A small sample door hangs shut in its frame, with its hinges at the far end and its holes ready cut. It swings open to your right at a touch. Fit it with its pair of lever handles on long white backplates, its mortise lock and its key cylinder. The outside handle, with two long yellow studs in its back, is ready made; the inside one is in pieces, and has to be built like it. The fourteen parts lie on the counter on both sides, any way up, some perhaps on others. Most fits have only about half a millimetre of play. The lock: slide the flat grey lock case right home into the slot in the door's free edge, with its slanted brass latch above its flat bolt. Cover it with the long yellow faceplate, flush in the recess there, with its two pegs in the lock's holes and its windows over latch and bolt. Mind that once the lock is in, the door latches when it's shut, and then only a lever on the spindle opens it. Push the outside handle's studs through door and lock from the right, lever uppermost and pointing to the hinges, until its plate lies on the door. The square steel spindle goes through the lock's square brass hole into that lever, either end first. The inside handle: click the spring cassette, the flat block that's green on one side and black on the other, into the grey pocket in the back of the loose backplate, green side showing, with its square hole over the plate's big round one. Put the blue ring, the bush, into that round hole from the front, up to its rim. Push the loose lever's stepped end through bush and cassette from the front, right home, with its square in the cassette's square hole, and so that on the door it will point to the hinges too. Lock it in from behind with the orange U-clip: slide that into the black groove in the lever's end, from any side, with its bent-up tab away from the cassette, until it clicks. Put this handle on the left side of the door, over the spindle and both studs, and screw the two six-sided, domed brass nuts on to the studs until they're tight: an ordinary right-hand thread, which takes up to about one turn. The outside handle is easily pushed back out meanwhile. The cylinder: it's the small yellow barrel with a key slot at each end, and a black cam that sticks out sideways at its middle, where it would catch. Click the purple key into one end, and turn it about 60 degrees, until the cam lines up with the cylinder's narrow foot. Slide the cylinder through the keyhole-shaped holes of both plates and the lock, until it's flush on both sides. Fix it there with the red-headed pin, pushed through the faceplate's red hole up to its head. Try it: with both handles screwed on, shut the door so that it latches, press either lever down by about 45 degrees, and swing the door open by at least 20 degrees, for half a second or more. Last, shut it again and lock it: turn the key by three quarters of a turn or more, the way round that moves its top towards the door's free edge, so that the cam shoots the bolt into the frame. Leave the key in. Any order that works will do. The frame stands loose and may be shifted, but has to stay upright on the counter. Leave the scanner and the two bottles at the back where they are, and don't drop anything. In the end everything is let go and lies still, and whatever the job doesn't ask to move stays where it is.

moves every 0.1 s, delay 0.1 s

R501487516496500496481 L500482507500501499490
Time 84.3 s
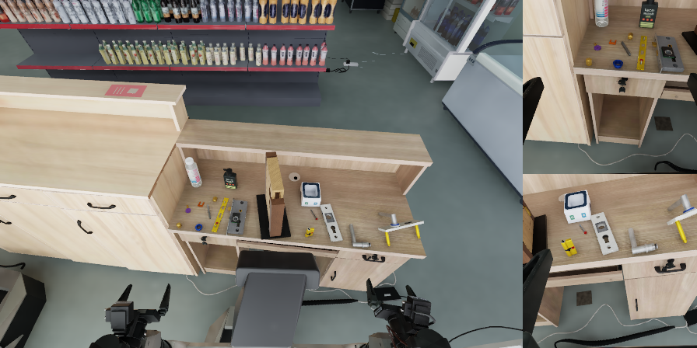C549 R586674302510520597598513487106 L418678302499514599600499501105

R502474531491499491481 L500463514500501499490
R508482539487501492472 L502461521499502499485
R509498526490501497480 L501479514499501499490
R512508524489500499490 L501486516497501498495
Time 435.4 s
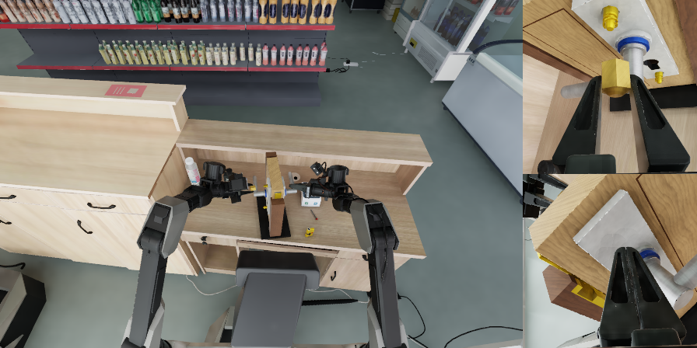C549 R524682394407519532537553576000 L490681390581544538513550414019

L507498500502503500490
L507499500501504500490
L505499500
L506500501
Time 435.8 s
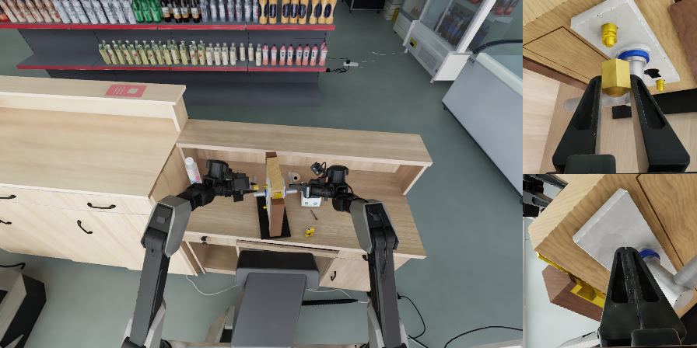C549 R524682394407519532537553576000 L493680390583544536510551415019

L507500501
L505500500
L502501500
hold
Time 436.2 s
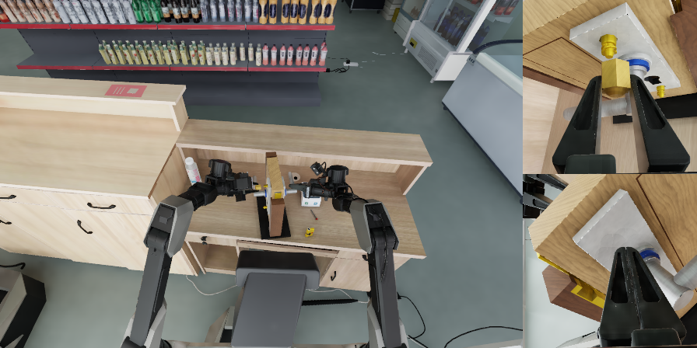C549 R524682394407519532537553576000 L494680390583543535509552415019

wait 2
R497500499
R494501499500501499500
R493501499
R492500498
R493500499
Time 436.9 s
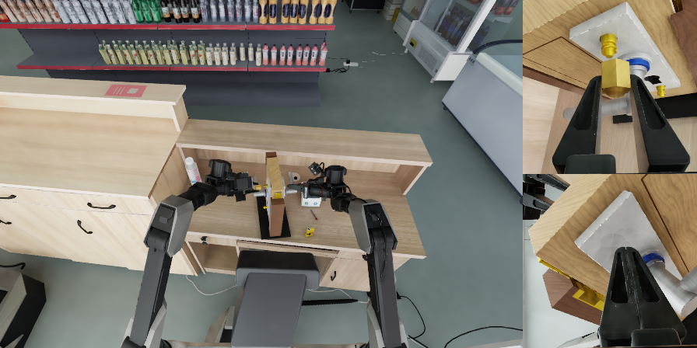C549 R522682394407519532537553576000 L494680390583543535509552415019

R494501499
R495501499
R495501499
R495501498
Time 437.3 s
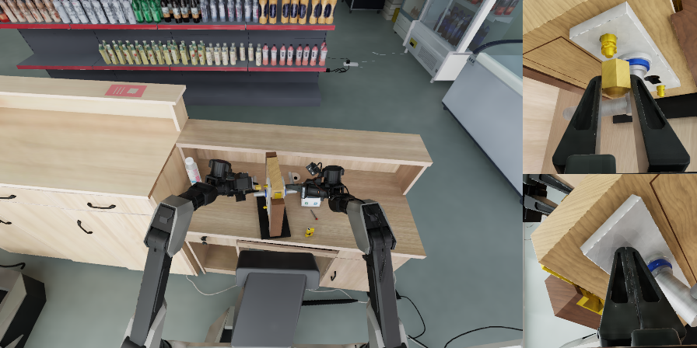C549 R520681394407519532537553576000 L494680390583543535509552415019

R496501498
R495501498
R493500497
R492500496500498500500
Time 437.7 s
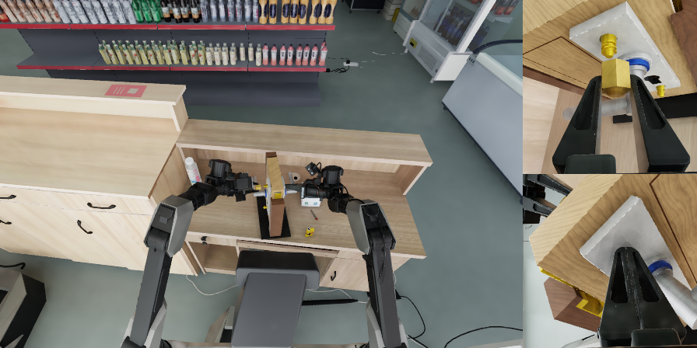C549 R520682394408520533538553576000 L494680390583543535509552415019

R491499496
R500500500500500500500
hold
hold
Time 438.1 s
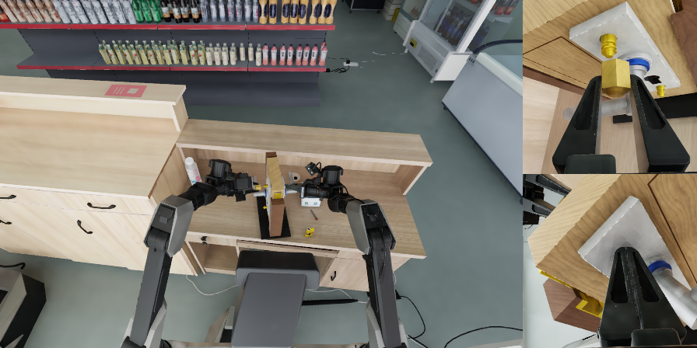C549 R520682394408520533539553575000 L494680390583543535509552415019

hold
hold
R498500498
R496500497500498500500
R495499496
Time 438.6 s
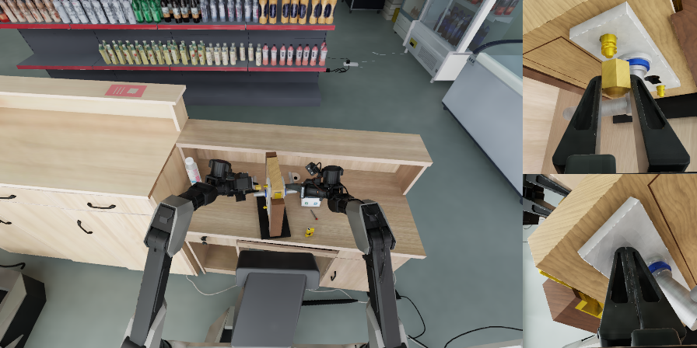C549 R520682394408519533539553576000 L494680390583543535509552415019

R494499495
R494499495
R494499496
R494499496
R494499496
R494499496
R494499496
R494499496
R494499496
R494499496 L498501503
R494499496 L497502506500499500490
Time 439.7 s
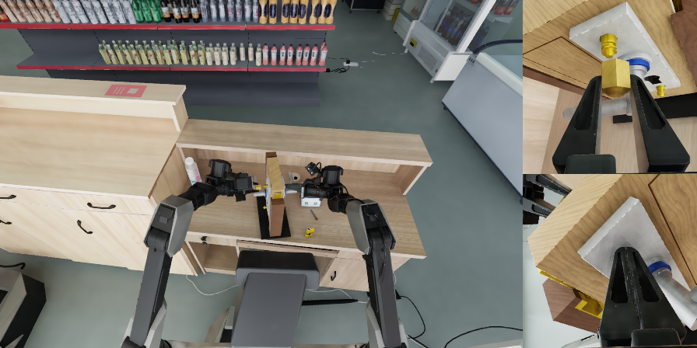C549 R520682394408520533539553576000 L495680390583543535509552415019

R494499496 L497503506
R494500496 L501503503
R494499496 L504503502
R494499496 L505502501
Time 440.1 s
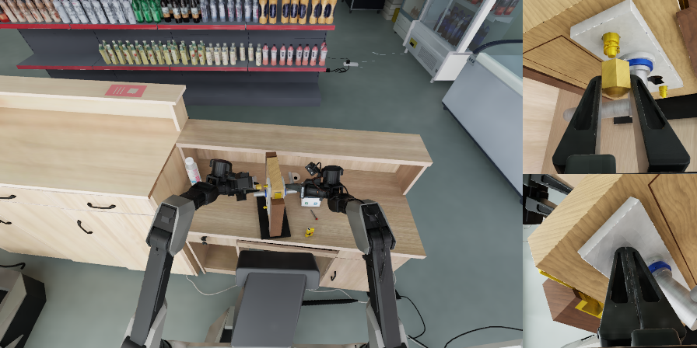C549 R520682394408520533539553576000 L495681392583543536509552415019

R494499496 L505501501
R494499496 L503500500
R494499496 L503499499
R494499496
